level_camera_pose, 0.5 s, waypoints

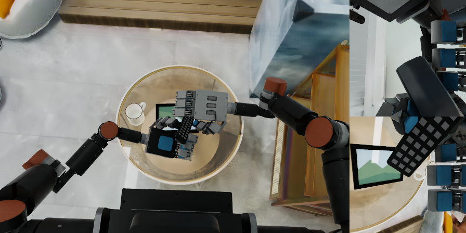R 46 981 385, -25 93 26, 76 36 -54, 23, tips -99 -60 140, -100 -112 136, -62 -109 119, -38 -126 116. L 31 958 318, 43 -89 -17, 67 44 -60, 24, tips -100 62 138, -95 109 132, -63 115 123, -34 122 112. Camera 1236, -1 93 37, 100 1 0
R511745346475593526576536446023t500500500i500500500m500500500r500500500 L508740330543411483567544440024t500500500i500500500m500500500r500500500

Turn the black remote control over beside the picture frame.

R511745346475593526576536446022t500499499i500499500r500499501 L507740330543411483567544440027i499501501m499502502r496507507
